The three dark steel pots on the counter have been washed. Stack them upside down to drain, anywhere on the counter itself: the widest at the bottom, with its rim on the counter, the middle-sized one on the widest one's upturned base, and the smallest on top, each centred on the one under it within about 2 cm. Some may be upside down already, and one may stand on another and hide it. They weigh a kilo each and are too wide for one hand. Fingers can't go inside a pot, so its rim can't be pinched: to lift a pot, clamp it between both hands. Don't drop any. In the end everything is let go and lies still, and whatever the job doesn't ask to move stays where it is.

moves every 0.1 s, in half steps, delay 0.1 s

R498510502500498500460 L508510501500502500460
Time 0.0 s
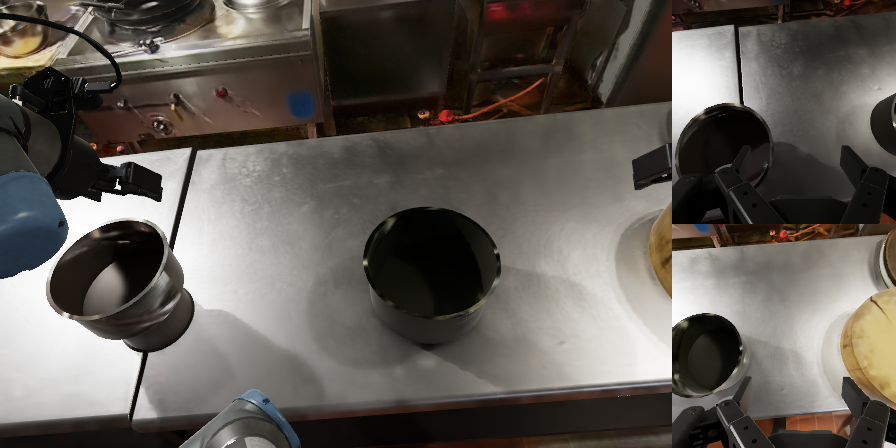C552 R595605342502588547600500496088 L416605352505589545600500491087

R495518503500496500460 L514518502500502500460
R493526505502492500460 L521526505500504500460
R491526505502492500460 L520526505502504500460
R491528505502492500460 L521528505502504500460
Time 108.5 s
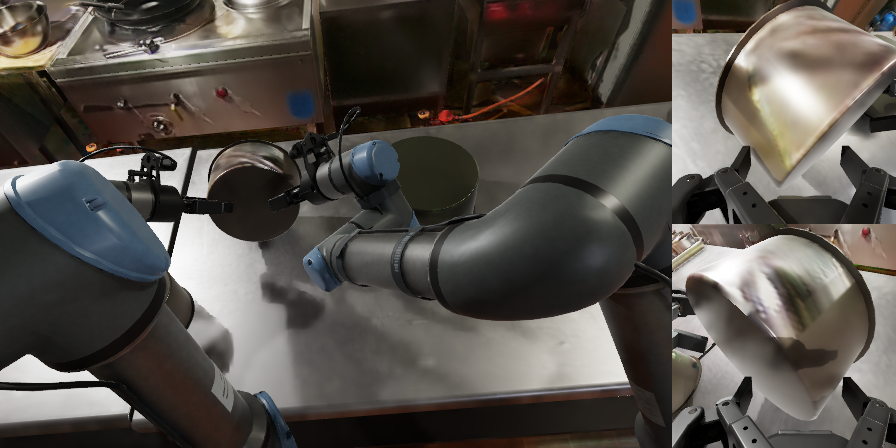C552 R452673409433565537567531568088 L420671404557568547581464454088

R491484495488498500500 L506492501486502498500
R491484495486498500500 L508492503486502496500
R490484497486498500500 L507494505486502496500
R490484499486498500500 L507496505486500496500
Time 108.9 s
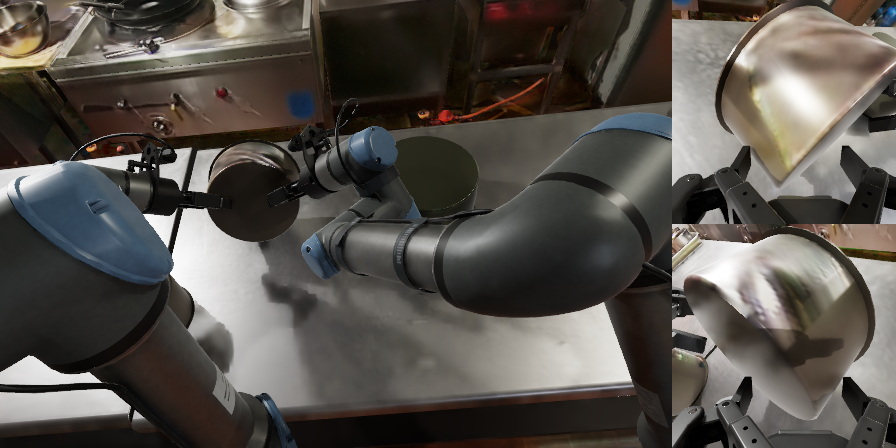C552 R452672409434568531567536565088 L420670404558571540581459457088

R490484497488498500500 L508496503484500496500
R490486499486498502500 L507496505484500496500
R490488499486498500500 L507496507484502498500
R490488501486498500500 L507498507486502498500
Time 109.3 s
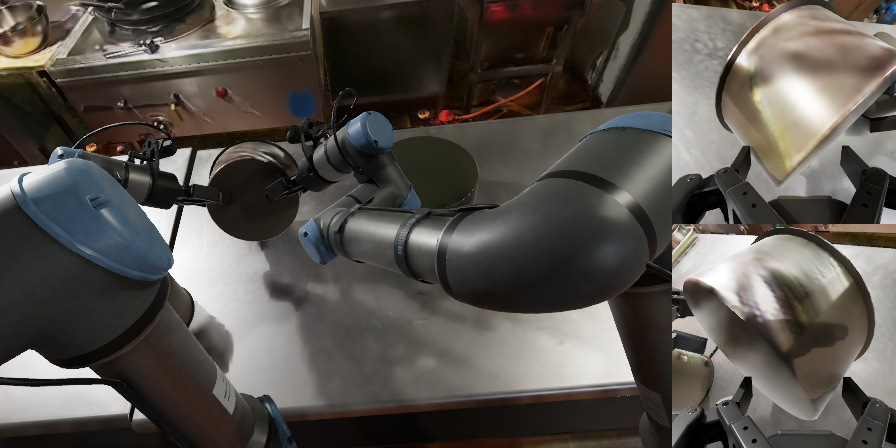C552 R452671410435571525568541561088 L419669405559574534580454461088

R490490501486498500500 L507496507486502498500
R490492503486496500500 L507498509486500496500
R490492503486496500500 L507498511484500496500
R490494503486498500500 L507498511486500496500
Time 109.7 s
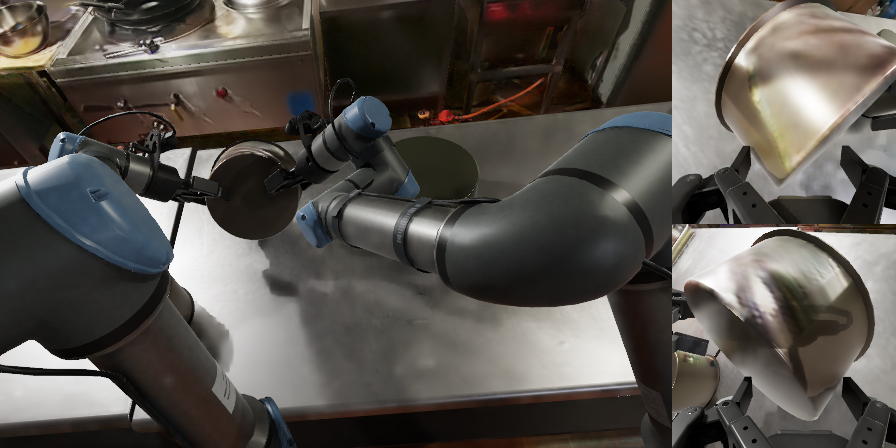C552 R452670411435574519568545558088 L419669407559576527580451465088

R489494505486498500500 L507498511486502496500
R489496505486498500500 L507500511486502496500
R489496505486498500500 L506500513484500496500
R489498505486498500500 L508500511484500498500
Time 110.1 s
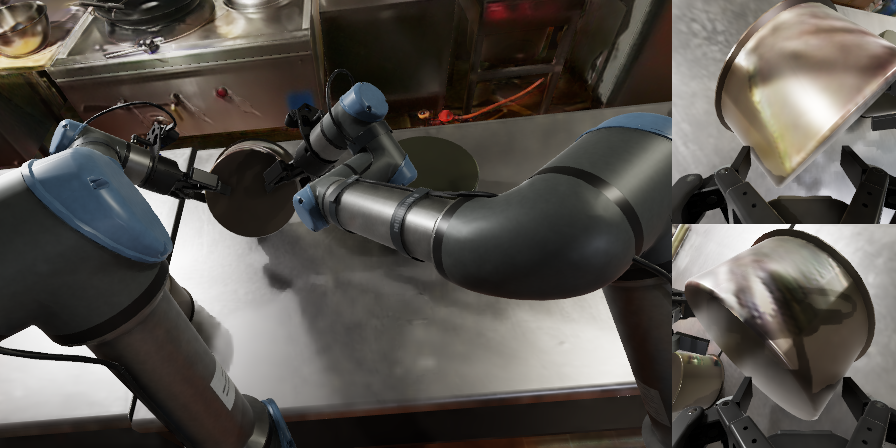C552 R452669413436576512569549554088 L419669409560577521579447469088

R489498507486498500500 L508502511486500498500
R489500507486498500500 L508502513486502496500
R489498507486498500500 L506502513486500496500
R491496505486498500500 L508498513484502496500
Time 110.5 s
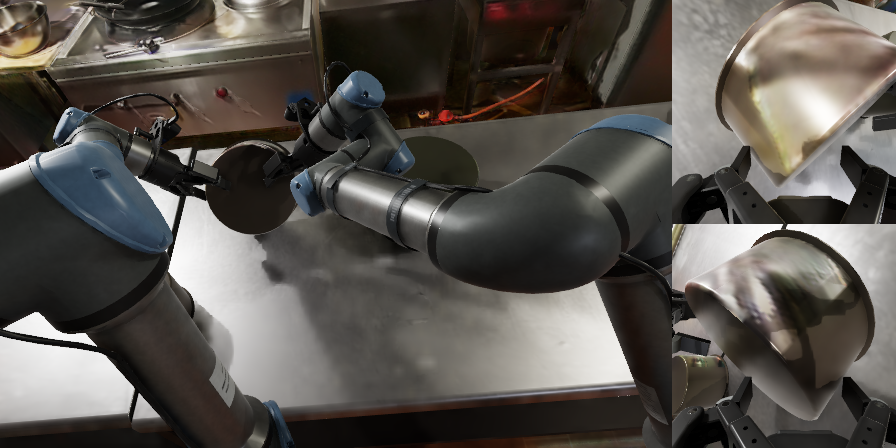C552 R451669416437577506569553549088 L418669411561578515579444474088

R491494505486498500500 L508496511486500496500
R491490505486498500500 L510492512486502496500
R491486505486498500500 L510490512486500496500
R493482503486498500500 L513486510486502498500
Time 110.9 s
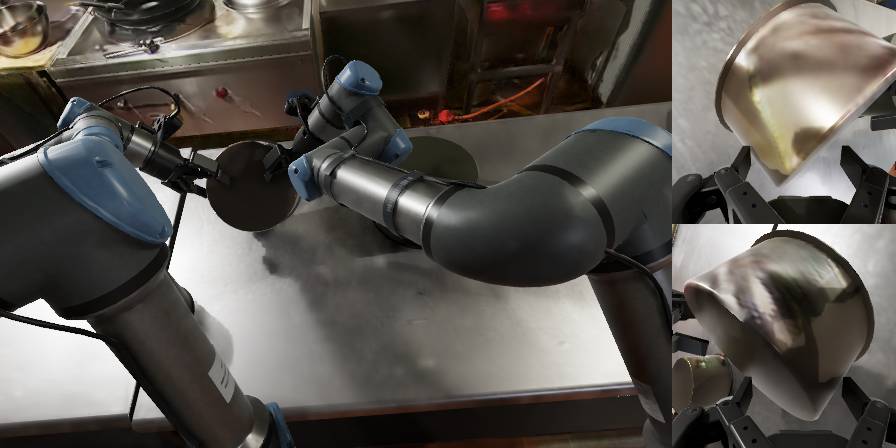C552 R451669418438578500570556545088 L418668413562578508578440479088

R496482501486498502500 L513486508486500496500
R496480499488498502500 L515486508488500496500
R496480499488498500500 L515486508486500496500
R498478500488498500500 L517484507488500498500
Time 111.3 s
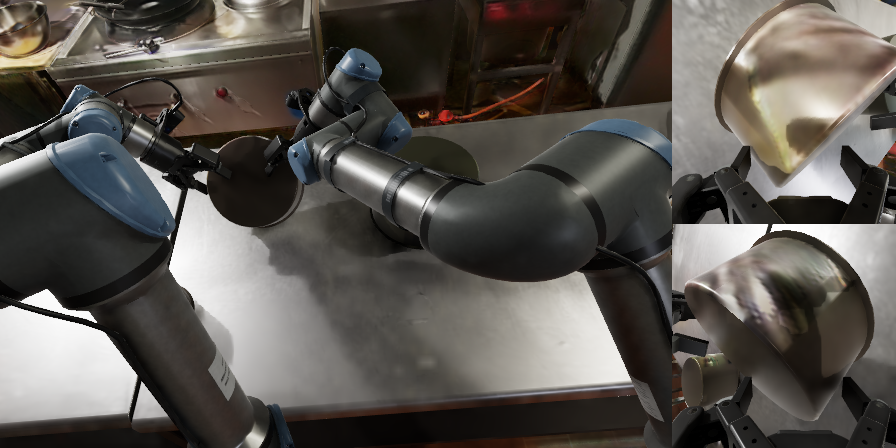C552 R452667419438578493570559540088 L419666415563578502577438484088

R498478500488498500500 L518482505488502498500
R501480496488498502500 L520484503488500496500
R501478496488498500500 L520484505488500496500
R503478496488498500500 L520484503488500496500
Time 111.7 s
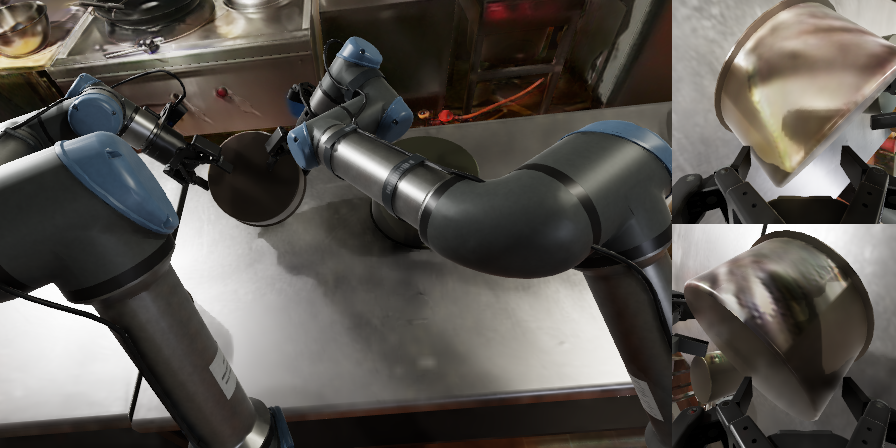C552 R454664420439578487571561535088 L421663415564577496576436489088

R503478496490498501500 L520482503490502499500
R499484496493498503500 L516488502492502497500
R495490495 L512494502
R491494495 L510498501
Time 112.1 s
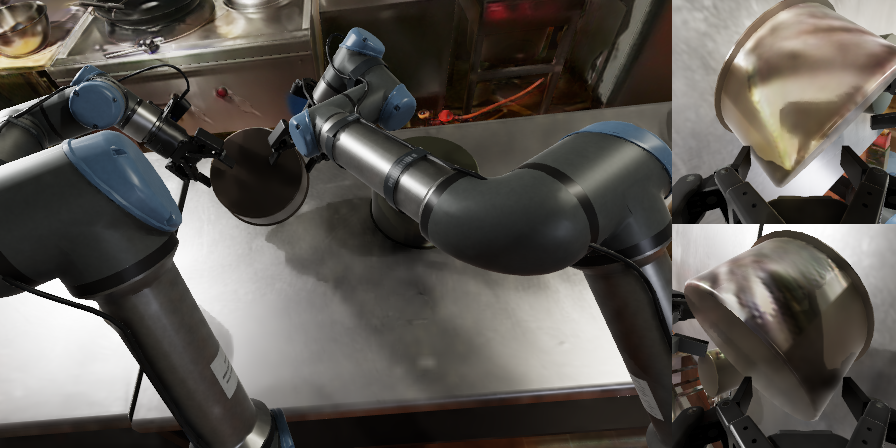C552 R456662420440578482571562532088 L423661416564576491576435492088

R491492495 L510498501
R491492495 L510498501
R491492495 L508498501
R491492495 L508498501
R491492495 L508496501
R491492495 L510496501
R491492495 L510498501
R491492495 L508498501
R491492495 L508498501
R491492495 L508496501
R491492495 L510496501
R491490495 L510494501
R493486495498498502500 L512490502498500498500
R495482495 L514488502496500497500
R497480495494498501500 L516484502494500499500
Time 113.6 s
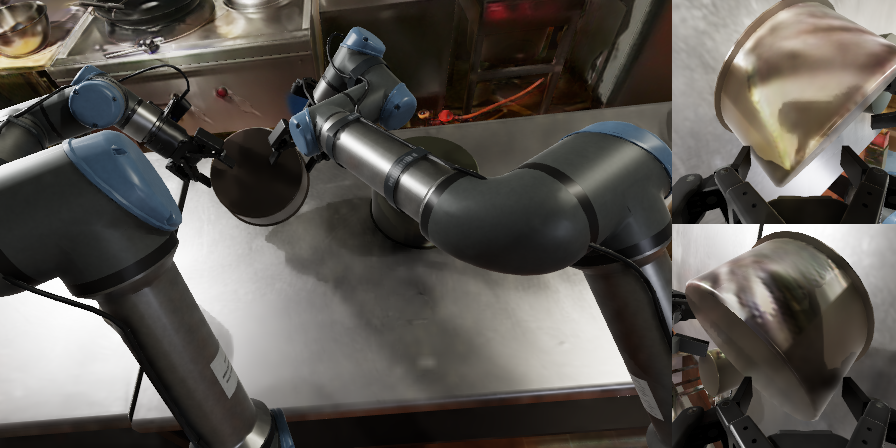C552 R456661420440578482571562531088 L423661416564576490576435493088

R497482493494498501500 L516486502494500499500
R499476494492500501500 L516482502494500499500
R501476494492500501500 L518482503492500497500
R503474496492500503500 L520480503492500497500
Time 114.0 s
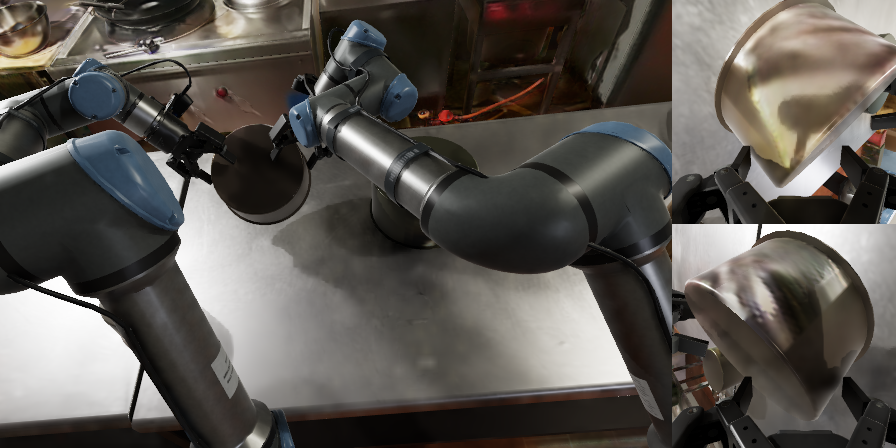C552 R457659420441578479572563529088 L424658416564576488576435495088

R503476496492498503500 L520482503492502497500
R503478494493498503500 L522482501492502497500
R505478495494498501500 L522482501492502497500
R505480495494500501500 L524482501492500499500
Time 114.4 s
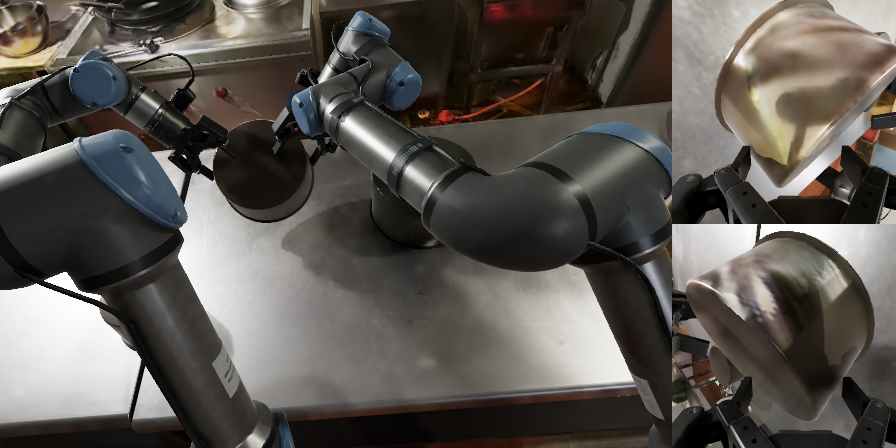C552 R459656420441577475572564526088 L426655416565574484575434498088

R505476497492500501500 L524482503492500499500
R507480495492500501500 L524484501492500499500
R507480495493500503500 L524484501494502497500
R507480495493500503500 L526486502494502497500
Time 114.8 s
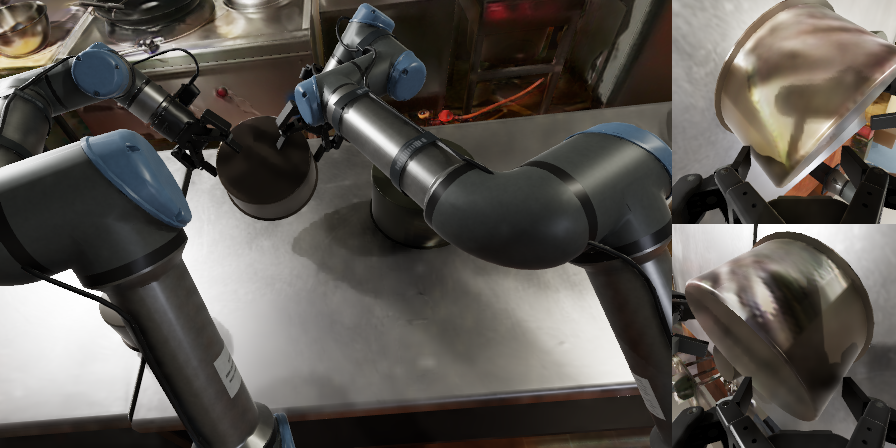C552 R462654420441576472573565522088 L429653416565573480575434501088

R507476495493500503500 L526484504494502497500
R509476495494498501500 L526486502492500497500
R509482495494500501500 L526486502494500497500
R508482497494500501500 L526486502494500499500
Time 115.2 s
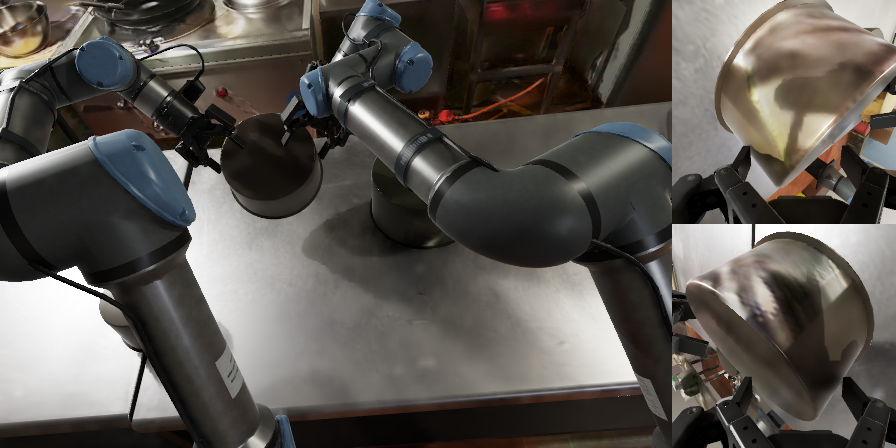C552 R465651420441575470573565519088 L432650416566572477574433503088

R509482495494500501500 L526486504494502499500
R509482495493500503500 L526486504494502499500
R509484495493500503500 L526488502494502497500
R508484497493500503500 L528488502494500497500
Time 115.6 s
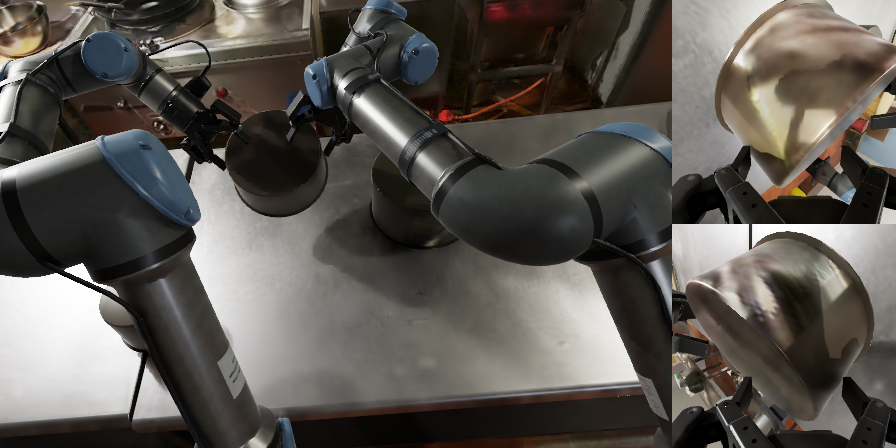C552 R468649420441574467574566516088 L435648417566571474574433505088

R510484497 L528488502494500497500
R511484495496500501500 L528488504494500497500
R511484495 L528488502
R511480495494500501500 L528488504496502497500
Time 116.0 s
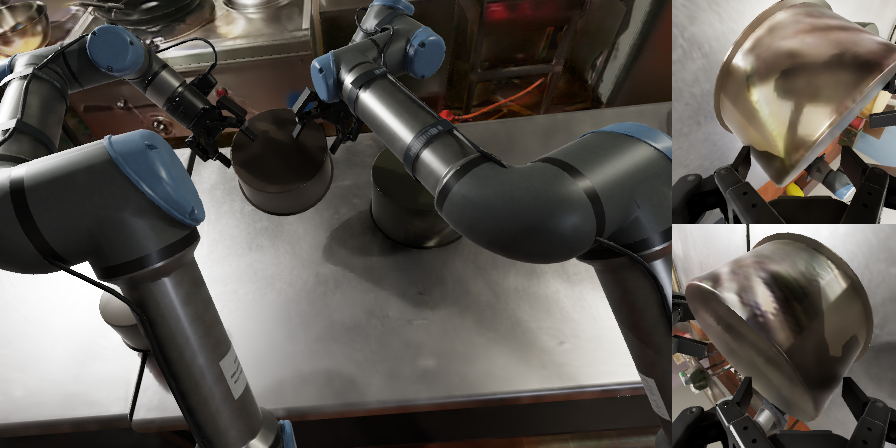C552 R471648420441573465574566514088 L438647417566570471574433507088

R511478495 L528488502496502499500
R510478497495500503500 L528488502494502499500
R511486495496500501500 L528490500494500499500
R511482495495500503500 L528490502
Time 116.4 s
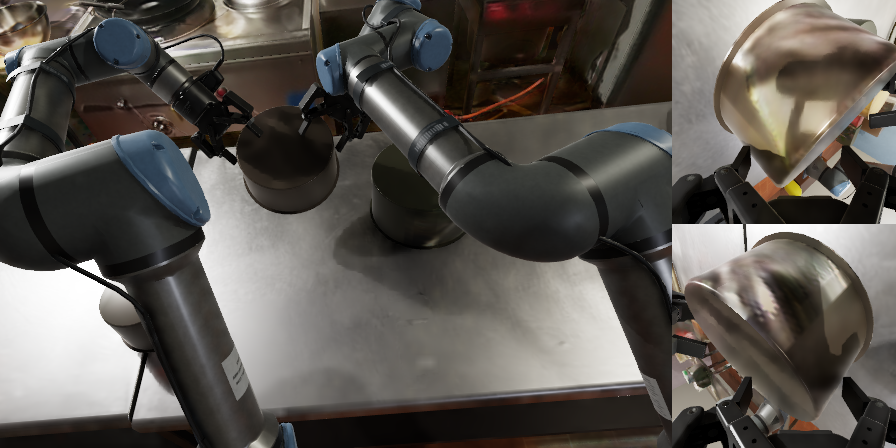C552 R475646420441572463574566512088 L442645417566569469574433508088

R511486495496500501500 L528490502496500497500
R511488495496502501500 L528490504496502497500
R511486495496502501500 L530488504494502497500
R512486498496500501500 L530490502
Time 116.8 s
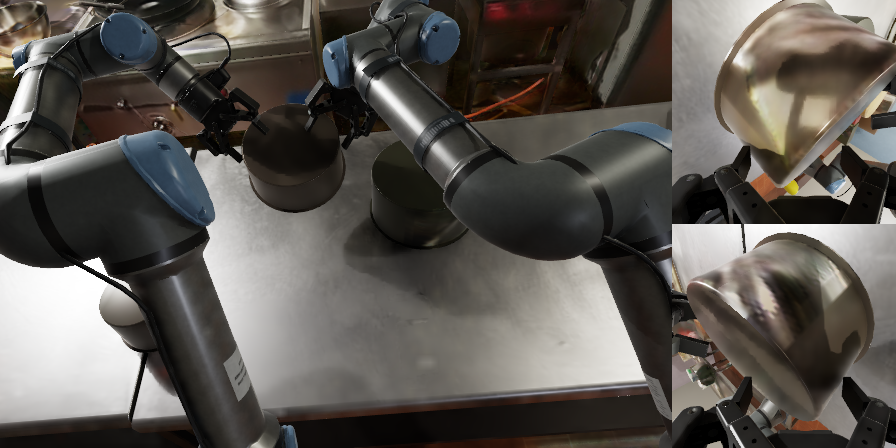C552 R478645420441572462574566509088 L445644417566568467574433510088

R513484496495500503500 L530490502496500497500
R512482498 L528490502496500497500
R511488495495500503500 L528490502
R511482495496500501500 L530492502496502499500
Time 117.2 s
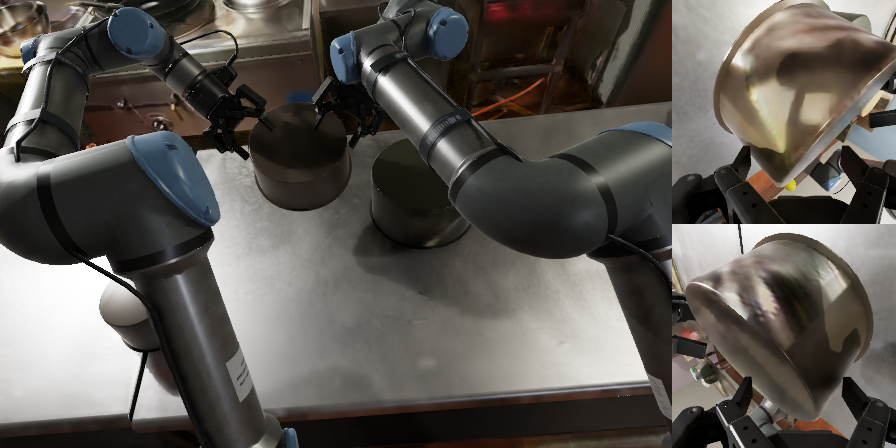C552 R482644420441570461574566507088 L449643417566566465573433511088

R512482498 L530492502496502499500
R512490498496502501500 L530490502
R512490498 L528492500496500497500
R512488498496500501500 L530492502496500497500
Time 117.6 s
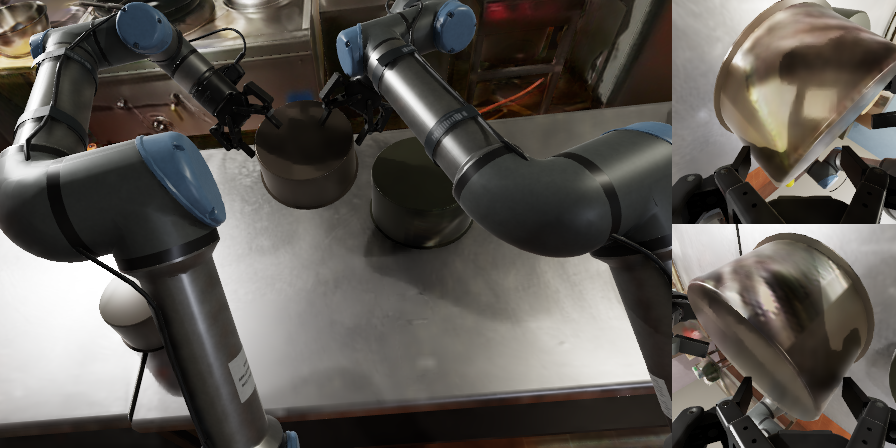C552 R486643420441570459575566505088 L452642417565566463574433512088

R511486495 L528492502
R512486498496500501500 L530492504496500499500
R513490496 L530492502
R514486498497502504500 L530492502496502497500
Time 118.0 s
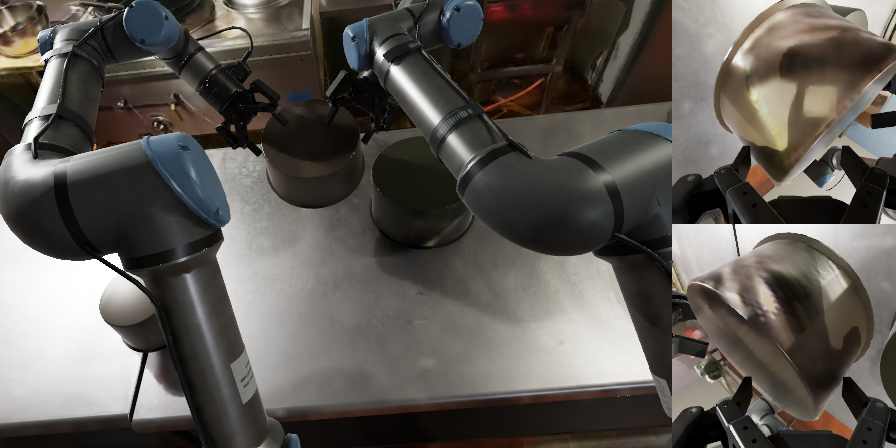C552 R489642420441569458575566504088 L456641418565565461574434513088

R512490498497502504500 L528492500
R512486498 L530492502496502497500
R513484496498500502500 L530492502
R512484498 L530492504496500499500
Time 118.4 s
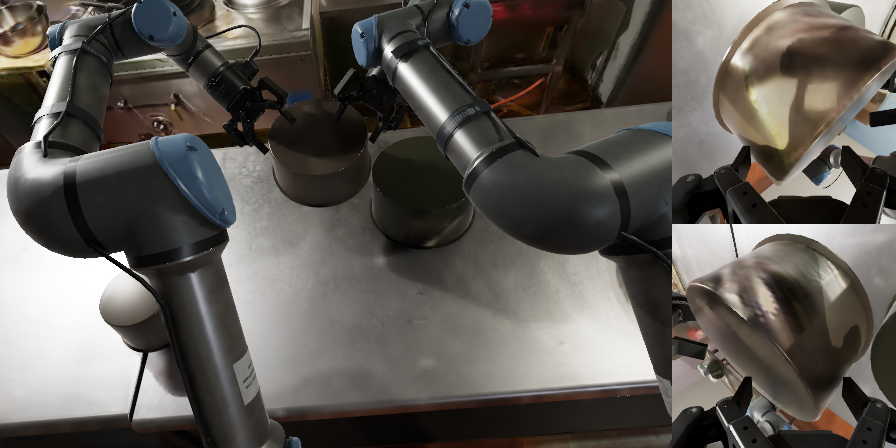C552 R493642420440568457575566501088 L460640418565564459573433514088

R512484498498500502500 L528492502
R512490498 L530492502496500497500
R512492498496500501500 L530494500
R512492498 L530494502496502497500
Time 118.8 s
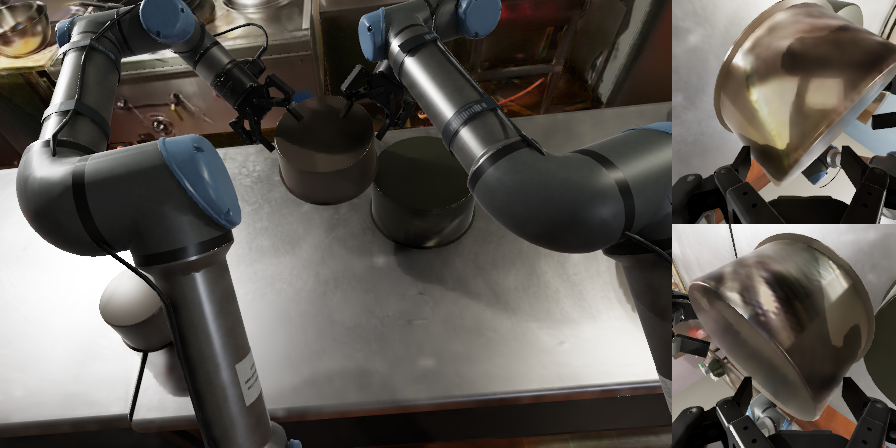C552 R496640420440568457575566500088 L463639418565563458573434515088

R512488498496502501500 L530494502
R512492498 L530494502
R513490496 L530494500498500500500
R512488498497500504500 L530494502
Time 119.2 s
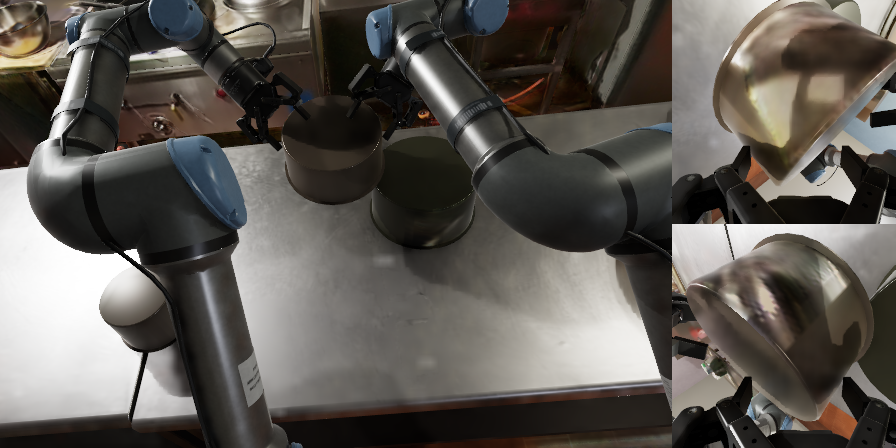C552 R500640420440567456575566498088 L467639418565562456573434515088

R513486496 L530492502496500499500
R512488498 L530494502
R512492498498502502500 L530494502
R514490498 L530496500498502498500
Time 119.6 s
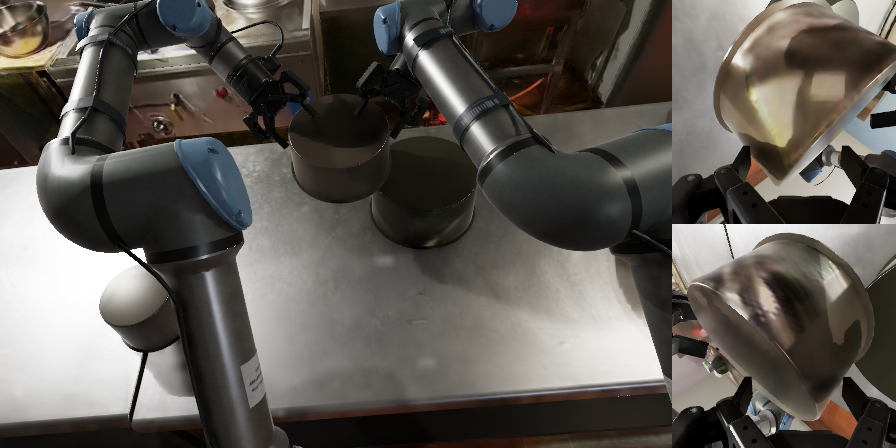C552 R504639420440566455575566497088 L471638419565562455574434516088

R514488498 L530494502
R515488496498500502500 L530494502
R512488498 L530494502498500498500
R512488498 L530496502
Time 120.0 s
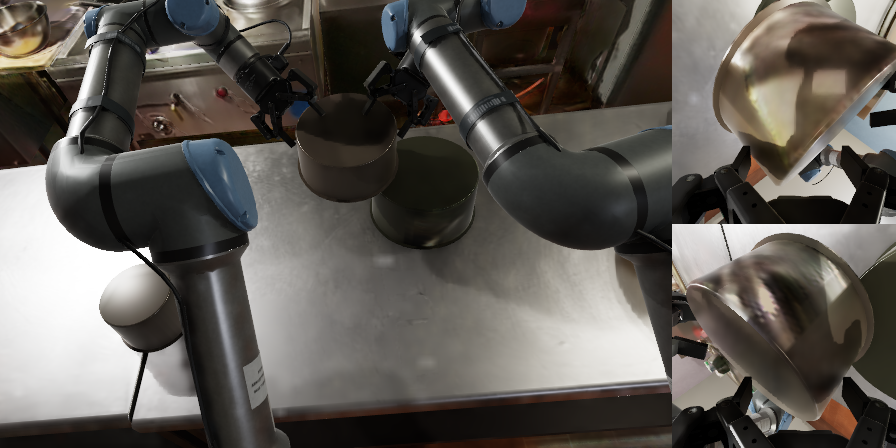C552 R508639420440565454575566496088 L475638419564561454574434516088

R512494500 L530496502496500499500
R514494498498500502500 L530496500
R514492498 L530494500
R506494499 L522496501
